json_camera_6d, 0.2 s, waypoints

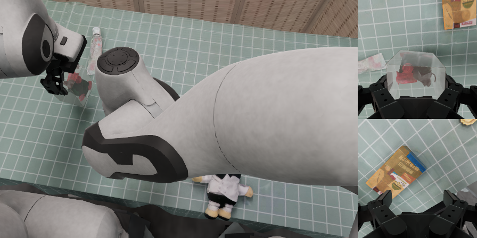R -126 63 734, -9 48 87, 70 65 -30, 85. L -306 -113 776, -1 37 93, -23 90 -36, 78. Camera 827, 0 -39 -92
{"right": {"position": [-0.126, 0.063, 0.734], "rotation": [0.712, -0.581, 0.393, 0.697, 0.654, -0.296], "gripper": 0.085}, "left": {"position": [-0.306, -0.113, 0.776], "rotation": [0.972, 0.221, -0.078, -0.234, 0.904, -0.359], "gripper": 0.078}}

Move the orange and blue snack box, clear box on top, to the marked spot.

{"right": {"position": [-0.171, 0.073, 0.762], "rotation": [0.651, -0.623, 0.434, 0.753, 0.600, -0.268], "gripper": 0.085}, "left": {"position": [-0.312, -0.119, 0.779], "rotation": [0.993, 0.109, -0.050, -0.120, 0.913, -0.390], "gripper": 0.038}}
